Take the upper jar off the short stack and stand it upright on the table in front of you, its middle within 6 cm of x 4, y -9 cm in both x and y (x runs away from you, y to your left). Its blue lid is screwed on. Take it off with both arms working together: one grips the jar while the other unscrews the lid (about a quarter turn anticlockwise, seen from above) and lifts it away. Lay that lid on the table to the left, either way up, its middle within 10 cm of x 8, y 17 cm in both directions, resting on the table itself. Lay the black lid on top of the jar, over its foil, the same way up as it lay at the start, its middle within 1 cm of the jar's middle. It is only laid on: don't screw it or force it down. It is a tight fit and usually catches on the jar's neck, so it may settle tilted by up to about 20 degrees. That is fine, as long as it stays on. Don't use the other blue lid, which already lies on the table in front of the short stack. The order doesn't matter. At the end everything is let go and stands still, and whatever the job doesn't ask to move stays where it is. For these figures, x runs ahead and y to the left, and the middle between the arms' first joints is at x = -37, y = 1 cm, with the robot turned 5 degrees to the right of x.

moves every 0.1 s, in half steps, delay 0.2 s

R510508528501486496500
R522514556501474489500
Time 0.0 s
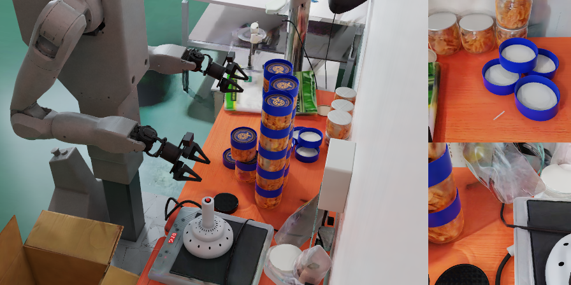C540 R493796566588539474472499404089e343781617 L531792687590535474472500404090e376783723

R516514541500480492500 L498498499
R514516542500482494500
R520514555499474490500
R515514546500480492500
R515514539500480492500
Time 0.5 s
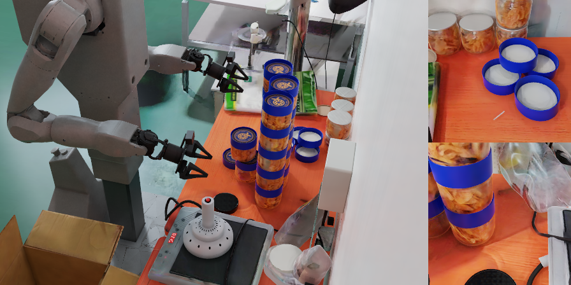C540 R497799576594532490489502401089e342781612 L531792687590535474472500404090e376783723

R523512552501474487500
R520510542500480492500
R519512538498482492500
R523512554499474488500
R518510543500478492500
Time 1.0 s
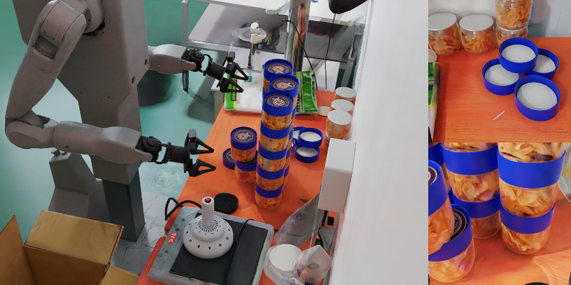C540 R501803589596525510509503400089e342782605 L531792687590535474472500404090e376783723

R518510534500482494500
R520508536499482490500
R520512542500480492500
R513504523499488496500
R511500516498492494500
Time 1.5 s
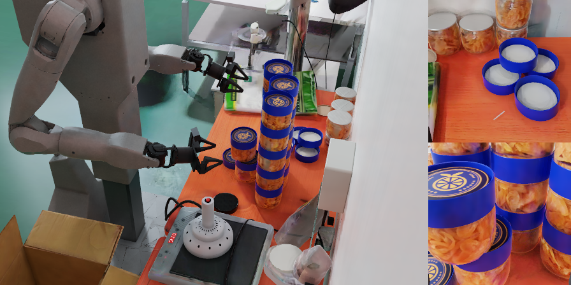C540 R505806601594517528528502404089e346783600 L531792687590535474472500404090e376783723

R510502522500490494500
R512506521501490496500
R512502520499492496500
R510500514499494496500
R508500512499494496500
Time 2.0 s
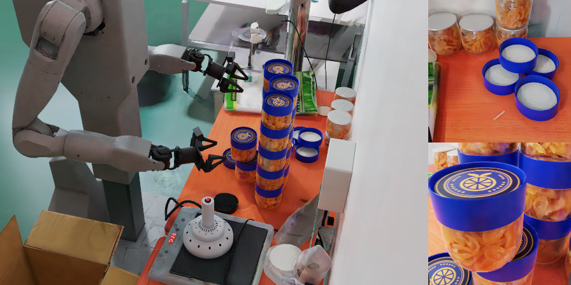C540 R507808606592513537537502407089e350784597 L531792687590535474472500404090e376783723

R508502514499494496500
R508502514499494496500
R507500510499494498500
R505498505
R504498501
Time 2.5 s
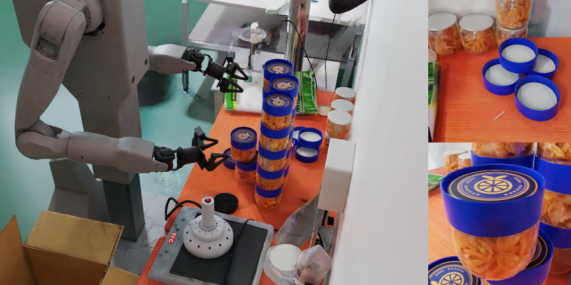C540 R508809610590511542542501409089e352785596 L531792687590535474472500404090e376783723

hold
hold
hold
hold
hold
